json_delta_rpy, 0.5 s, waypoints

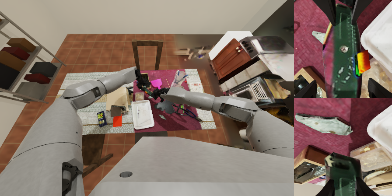R 520 11 120, 30 40 -86, -79 62 1, 23. L 575 83 150, -27 -39 -88, -81 59 -1, 59. Base. Head 0 68. Camera 163 62 904, 38 1 -93, 0 -100 0

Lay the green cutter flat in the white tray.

{"right": {"position": {"x": -0.4, "y": 0.0, "z": 1.5}, "rotation": {"roll": 0.0, "pitch": 0.2, "yaw": 0.3}, "grip": 0.00}, "left": {"position": {"x": -2.6, "y": -1.0, "z": -3.4}, "rotation": {"roll": 0.1, "pitch": 0.1, "yaw": -0.6}, "grip": 0.00}, "base": {"forward": -0.3, "left": 0.0, "turn_left": 0.0}}
